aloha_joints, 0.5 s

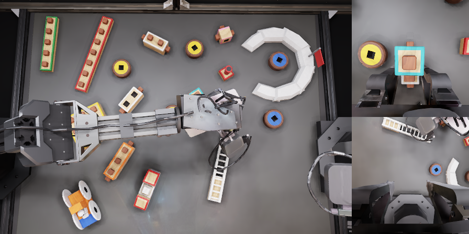R joints 17 -37 33 -9 82 14, -24 -273 247, 6 27 -96, 100 4 7, 50. L joints 8 57 -46 14 88 60, 129 -67 22, 21 15 -97, 55 -83 -1, 31. Camera 3 0 712, 14 0 -99, 0 -100 0
[0.137, 0.990, -0.805, 0.237, 1.528, 1.052, 0.55, 0.290, -0.653, 0.568, -0.159, 1.427, 0.244, 0.89]

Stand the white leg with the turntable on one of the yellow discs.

[0.200, 0.920, -0.858, 0.053, 1.707, 1.179, 0.00, 0.290, -0.653, 0.568, -0.159, 1.427, 0.244, 0.90]
